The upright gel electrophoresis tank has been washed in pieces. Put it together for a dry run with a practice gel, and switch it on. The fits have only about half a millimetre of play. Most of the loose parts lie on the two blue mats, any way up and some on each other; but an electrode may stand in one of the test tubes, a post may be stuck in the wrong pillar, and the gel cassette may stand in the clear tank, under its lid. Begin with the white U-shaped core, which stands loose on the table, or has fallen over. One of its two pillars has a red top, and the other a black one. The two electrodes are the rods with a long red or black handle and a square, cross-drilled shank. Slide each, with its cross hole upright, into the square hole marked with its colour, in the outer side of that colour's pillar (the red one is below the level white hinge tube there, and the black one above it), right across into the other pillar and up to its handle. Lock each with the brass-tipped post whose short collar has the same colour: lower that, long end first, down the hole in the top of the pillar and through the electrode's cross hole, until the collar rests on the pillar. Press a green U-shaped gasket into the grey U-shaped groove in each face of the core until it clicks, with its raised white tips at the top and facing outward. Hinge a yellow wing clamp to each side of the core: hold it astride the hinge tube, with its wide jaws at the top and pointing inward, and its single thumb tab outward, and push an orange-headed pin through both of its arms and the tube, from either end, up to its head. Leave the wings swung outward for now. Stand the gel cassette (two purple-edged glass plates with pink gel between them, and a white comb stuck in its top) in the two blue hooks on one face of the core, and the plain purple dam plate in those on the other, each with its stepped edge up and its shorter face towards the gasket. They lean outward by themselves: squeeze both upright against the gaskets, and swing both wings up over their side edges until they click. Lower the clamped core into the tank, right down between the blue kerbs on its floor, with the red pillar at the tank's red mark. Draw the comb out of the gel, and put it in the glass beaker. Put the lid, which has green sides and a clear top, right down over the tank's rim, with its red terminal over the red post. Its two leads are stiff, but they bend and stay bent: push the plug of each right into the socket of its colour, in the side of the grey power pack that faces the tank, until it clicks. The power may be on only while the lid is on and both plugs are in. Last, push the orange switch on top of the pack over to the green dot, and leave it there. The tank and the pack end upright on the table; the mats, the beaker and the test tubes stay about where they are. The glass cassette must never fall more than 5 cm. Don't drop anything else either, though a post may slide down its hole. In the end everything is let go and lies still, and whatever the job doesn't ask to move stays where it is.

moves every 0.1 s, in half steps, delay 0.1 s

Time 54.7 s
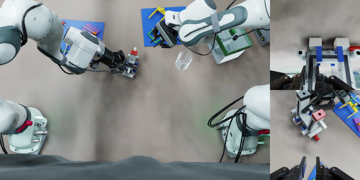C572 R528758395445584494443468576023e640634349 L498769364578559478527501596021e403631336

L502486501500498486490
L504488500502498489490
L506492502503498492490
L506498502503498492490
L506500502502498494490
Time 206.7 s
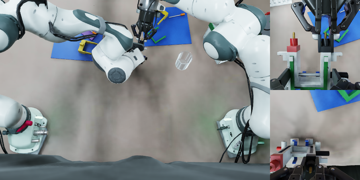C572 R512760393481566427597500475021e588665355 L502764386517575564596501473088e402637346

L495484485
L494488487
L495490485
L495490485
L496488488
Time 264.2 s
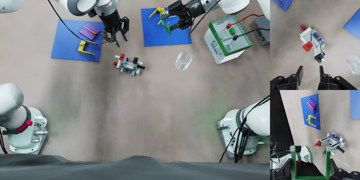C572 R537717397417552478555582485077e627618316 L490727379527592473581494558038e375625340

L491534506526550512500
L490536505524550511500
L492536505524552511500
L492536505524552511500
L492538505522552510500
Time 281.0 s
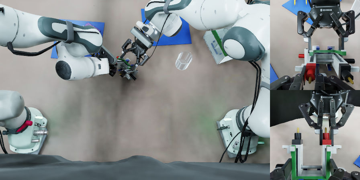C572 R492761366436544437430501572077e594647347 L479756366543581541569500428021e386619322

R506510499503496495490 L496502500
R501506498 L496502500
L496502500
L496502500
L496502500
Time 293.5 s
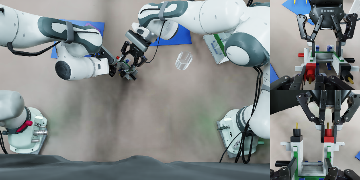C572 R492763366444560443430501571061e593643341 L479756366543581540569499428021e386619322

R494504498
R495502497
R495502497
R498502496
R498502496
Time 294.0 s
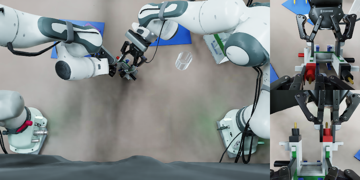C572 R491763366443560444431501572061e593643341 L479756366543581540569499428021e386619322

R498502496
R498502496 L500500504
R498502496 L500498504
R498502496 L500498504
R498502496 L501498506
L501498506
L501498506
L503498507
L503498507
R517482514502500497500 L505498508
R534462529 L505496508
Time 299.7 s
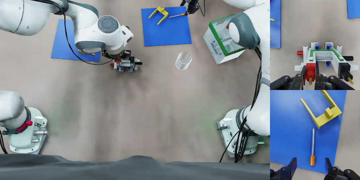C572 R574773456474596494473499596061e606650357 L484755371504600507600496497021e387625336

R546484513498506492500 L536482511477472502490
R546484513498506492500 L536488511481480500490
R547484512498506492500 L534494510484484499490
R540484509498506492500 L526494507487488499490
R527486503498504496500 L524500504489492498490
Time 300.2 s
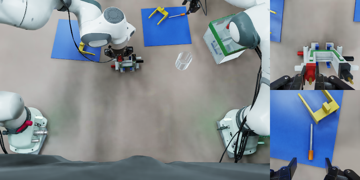C572 R578772458477597495475499597061e607651357 L486756373501600499600499509021e388628341

R510490495 L522504500491494499490
R499492490 L520504499494496498490
R497494491 L519504496494496498490
R497494491 L519502496494496498490
R497496493 L519500496492498497490
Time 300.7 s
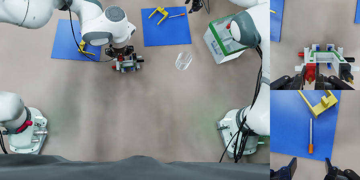C572 R581771459478597494476501597061e608650358 L487756374501600498599499511021e389629342

R497498493 L519500496492498497490
R499500494 L519500496492498497490
R499502494 L517500496492498497490
R499502494 L515500495494498498490
R499502494 L512500496494498498490
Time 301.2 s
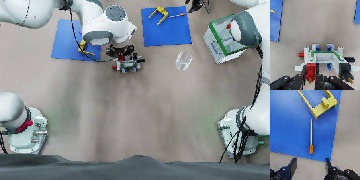C572 R580771459478597494476501597061e608650357 L488757374501600497599499512021e389630343

L510500495
L509500497
L506500499
hold
hold
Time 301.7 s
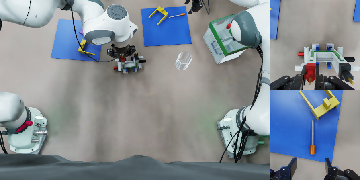C572 R580771458478597493476501597061e608650357 L489757373502600495599499513021e390631344

hold
hold
hold
hold
hold
hold
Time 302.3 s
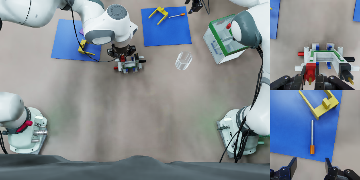C572 R580771458478597494476501597061e608649357 L489757373502600495599499513021e390631344

L499500502500502500516
L499500502500502500516
L499500502500502500516
L498498503500500500511
L498496503
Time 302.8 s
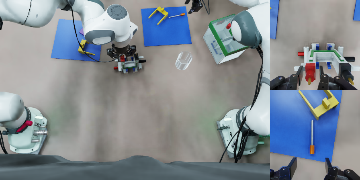C572 R580771458478597494476501597061e608649357 L489757373502600494599499513037e390631345

L496496502
L496496502
L496496502
L496496502
L496496502
L496496502
L496496502
L496496502
L496496502
L496496502
L496496502
L496496502
L496496502
L496496502
L497496501
L497498501
hold
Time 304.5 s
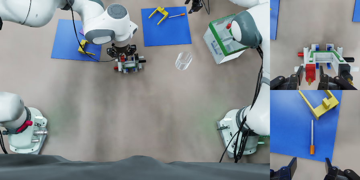C572 R580771458478597494476501597061e608649357 L489756373502600495599499513037e390631345

L497500498
L497502498
L498502496
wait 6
R502500501500500500469 L502476501
R501500503500500500469 L501454503
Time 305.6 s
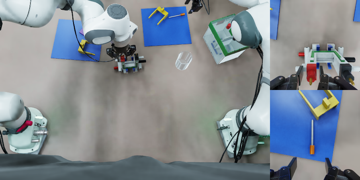C572 R580771458478597494476501597061e608650357 L489757373502600494599499513037e390630344

R501500503500500500469 L500432504
R501500503500500500483 L497420508
L499438509
L500460507
L504480505
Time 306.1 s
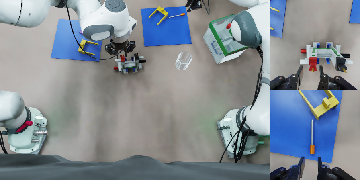C572 R580771458478597494476501597030e608650357 L488747373502600495599499514037e388627339

L505492503
L506496502
L508496503
L484480514494512498500
L463462521489518498500
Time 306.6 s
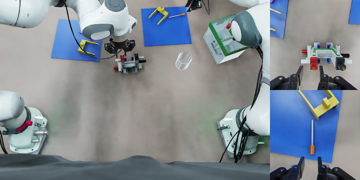C572 R580771458478597494476501597030e608650357 L488745373501600495599499513037e387625337

L457458527489518498500
L449462534488526497500
L449472531485534497500
L450482525481540492500
L450488525478542490500
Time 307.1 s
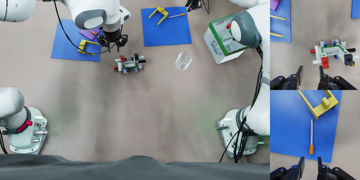C572 R580771458478597494476501597030e608650357 L479740378501599485600499496037e381624337

L455492526476542485500
L459496523474542481500
L464496522471542474500
L467496522472540470500
L468496524472540465500
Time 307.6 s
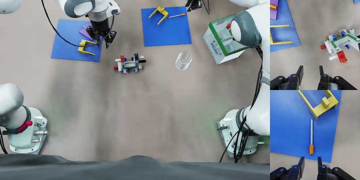C572 R580771458478597494476501597030e608650357 L466739382501596473594490469037e373626340

L468496524473538464500
L468494524476536460500
L469494523478536460500
L469492523481534456500
L469492523484532454500
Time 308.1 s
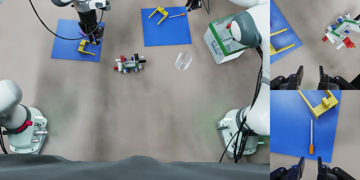C572 R580771458478597494476501597030e608650357 L456740387511590458580467449037e360631347

L468492524488530452500
L465494525489530450500
L463494524494528451500
L463496524497528450500
L463498524500526448500
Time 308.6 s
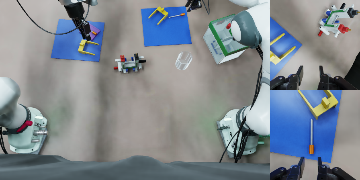C572 R580771458478597494476501597030e608650357 L447739392525583449556445438037e345639351

L463500524505524448500
L461504523508522448500
L460506522512522448500
L460512522516520449500
L463514521518520450500
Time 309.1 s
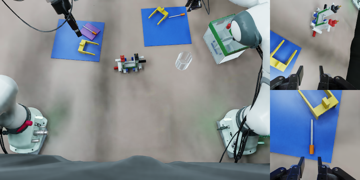C572 R580771458478597494476501597030e608650357 L437738396542573446526434430037e330648350

L465522520523516450500
L470526521525514450500
L477534521529512452500
L481538519532510451500
L487546516535508453500
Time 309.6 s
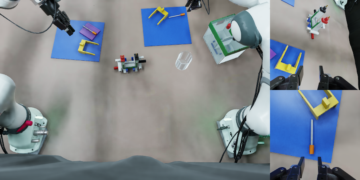C572 R580771458478597494476501597030e608650357 L428741400556566450498440420037e315660346

L491552513537508455500
L498556511540506457500
L501556510542504458500
L506556509543502459500
L508554505544502462500
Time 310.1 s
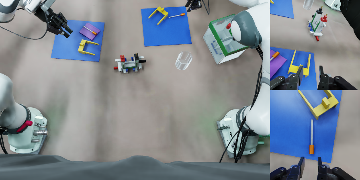C572 R580771458478597494476501597030e608650357 L423750403570559460480462410037e304674339

L511552505546502463500
L512550503546500466500
L518534502535498475500e474568467
L519528500525498483500e484548477
L517526499518498490500
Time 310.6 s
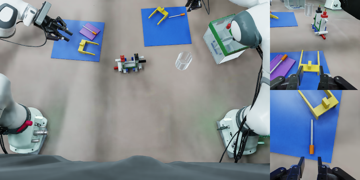C572 R580771458478597494476501597030e608650357 L421759405580553472474489404037e298687332

L514528500515498495500
L513528501512498496500
L514528500511498498500e501514503
L516526498509498497500e501514503
L516526498509498497500
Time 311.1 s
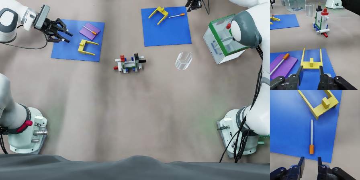C572 R580771458478597494476501597030e608650357 L420763406582551476474496404037e297689331

L517524496507500497500
L518518495507500497500
L519512496
L520508499e503506507
L522508500e503506507
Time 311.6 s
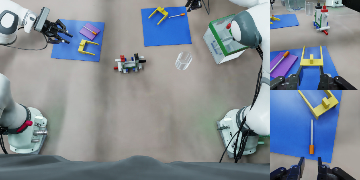C572 R580771458478597494476501597030e608650357 L419766405583551477473499404037e297689331

L521508497
L519506496
L517504496
L510502499
hold
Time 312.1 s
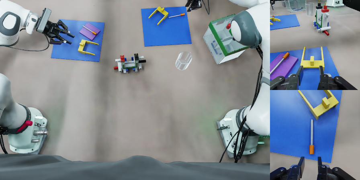C572 R580771458478597494476501597030e608650357 L422766405583551478474500403037e297690332

hold
hold
hold
hold
hold
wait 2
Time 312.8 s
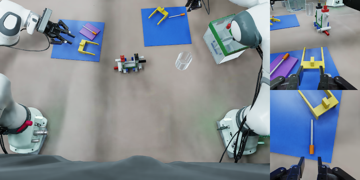C572 R580771458478597494476501597030e608650357 L422767405583551478474501404037e297690332

hold
hold
R495520497501498503500 L511508498497498501491
R491538496498498506500 L523516494497498501491
R487550494499498509500 L533520490497498501491
R486556496499498509500 L539520487
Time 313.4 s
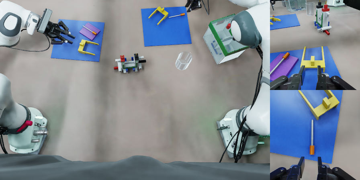C572 R580772458478597493475501597030e608650358 L422768405583551479474501403028e297691332

R484554502502500508500 L542518487
R483546508503500509500 L536514488e516488530
R481538511505502508500 L531512489e516482527
R482528512505502508500 L521510490
R483522515505502508500 L519508489
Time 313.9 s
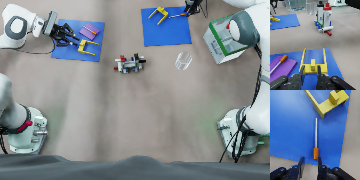C572 R580779455477597490474503597030e608653360 L428771404584550479475501403028e299693336

R483518515505502508500 L518508488
R485518516505502508500 L518510488
R485518516506502506500 L516508486
R485516516506502506500 L512506489
R485516516506502506500 L509502489
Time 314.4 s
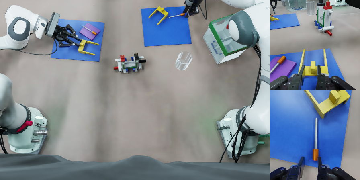C572 R579781455477597490474503597030e608654360 L431773404584550479475501403028e300693338

R486514515506502506500 L505502492
R486514515506502506500 L505500492
R487514516506502506500 L504500491
R490512512504500505500 L504500491
R495510508 L502502494
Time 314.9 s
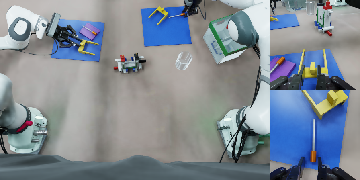C572 R578782456475597492475501597030e608655361 L432773403584550479475501403028e300693338

R497504505 L498502496
L495502497
R500496500 L494500498
R500496500 L494500498
R499496497 L496500500
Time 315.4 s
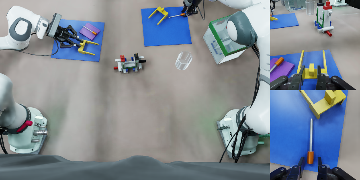C572 R577783458474596493475500597030e608656362 L432773403584551478475500403028e300692339

R499498497
R500498496
R500498496
R500498496
R500498496
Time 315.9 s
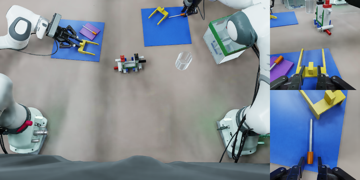C572 R577783458474596493475500597030e608656362 L431773402583552478475500403028e301690339

R500498496
R502498497
R502498497
R502498497
R502498497
R502498497
R500498496
R500498496
R500498496
R500498496
R500498496
R500498496
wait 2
R501498498500500500469 L499498502501500498472
R500500500500500500469 L499500502500500500472
R500500500500500500470 L497500501500500500472
R500500500500500500484 L496500502500500500489
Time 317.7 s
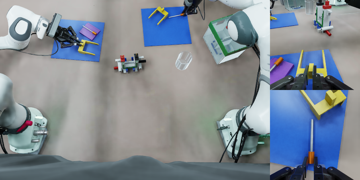C572 R577782457474596493475500597014e608655361 L432773402583551478474500403010e301691339

R500500500500500500487 L496500502500500500490
R500500500500500500487 L496500502500500500490
R500500500500500500487 L497500501500500500490
R500500500
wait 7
R500466500 L498466499
R499430502 L498430499
R474426488501490503490 L502424494486500503490
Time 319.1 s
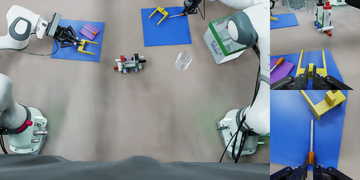C572 R577781457473596493474500597012e608655361 L432771403583551478474501403010e301691339

R452432474502478501490 L503436485473500509490
R448456466502474501490 L502462478468500513490
R435482458503470499490 L501488479465500518490
R430500457504466500490 L500502486462500518490
R431508460506466499490 L502510489463500521490
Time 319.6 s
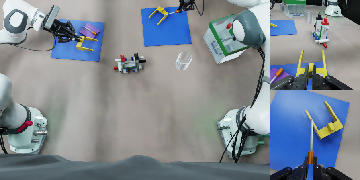C572 R566770453469595490462497593012e608649357 L433760401584546471474488404010e300689338

R430508462506464499490 L504512493463500524490
R427506465507462500490 L506512494462500525490
R430504469507464500490 L504512493464500527490
R427502469509464501490 L502512494463500528490
R426500471509464501490 L500514493463498528490
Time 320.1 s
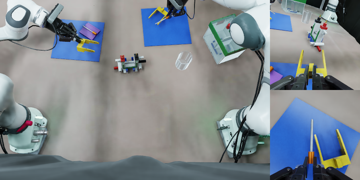C572 R551771444468594485442494582012e605649355 L435759399582542461475465410010e303687343

R428500475509464501490 L499516494464498529490
R424500477509464501490 L497516493464498529490
R420502479509464501490 L498518492463498531490
R424504482509466501490 L499516494466498530490
R421508482508464503490 L499516494465498532490
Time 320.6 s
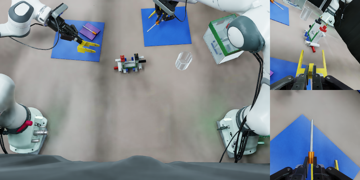C572 R536770435468593481426488566012e602649354 L436758398578540452480444420010e307684348

R419512481508462503490 L500516493467498533490
R422514485506464502490 L499516494467498533490
R419518486506464502490 L499516494468498534490
R414518485506464502490 L499514494468496534490
R415518488506464502490 L499514494468496534490
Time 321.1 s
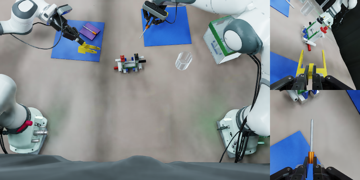C572 R521768427469592477413482547012e599651353 L438758396575537445488426433010e312682353

R413518487508464503490 L499512494468496534490e551438531
R411520487508464503490 L499512494467496536490
R415520488508466503490 L498514496470496535490
R413520487508464503490 L498514496471496538490
R412520486508464503490 L499512494471494538490
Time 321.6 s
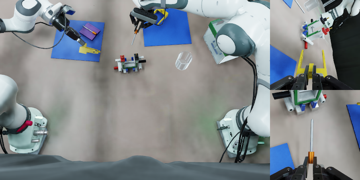C572 R506768420470592473406477525012e593656353 L440758394572534440499413450010e317679356

R420520491506468502490 L498510496472494536490
R417520489508466503490 L499510494469492540490
R414520490508466503490 L500510493466492542490
R416520491508466503490 L501510491462490547490
R417522492508468503490 L503510492461488549490
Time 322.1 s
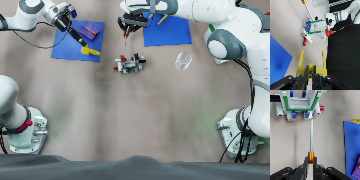C572 R491768413473591469404473503012e588664354 L441757392570532436515406469010e321675359

R431534496506474502490 L503510492463486550490
R442546498506480502490e470594514 L503508492465486551490
R463564502506488499490e483582515 L501508491465486551490
R479574503504494500490 L502508489465484554490
R492562512 L502508489465482554490
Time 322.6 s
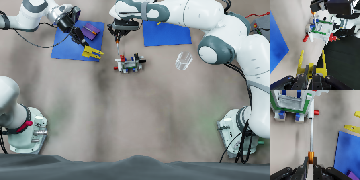C572 R480771407477591467405471486012e582673354 L444757390569531434537407496010e326671362

R498544522 L501508487468482553490
R498526525 L501510484470480554490
R495514523 L502512482471478553490
R493512522 L503512481472476554490
R494514520 L503514481472474554490e555410481
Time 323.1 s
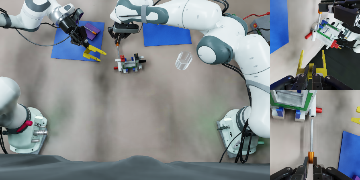C572 R480776407477591466405471486012e582677355 L447755388569531434557421522010e331664362

R494516517e506526513 L503514481474472555490
R494516513e507526514 L502516482476470556490
R495510508 L502516482477468554490
R497506505 L500516481477468554490
L499516480478466552490
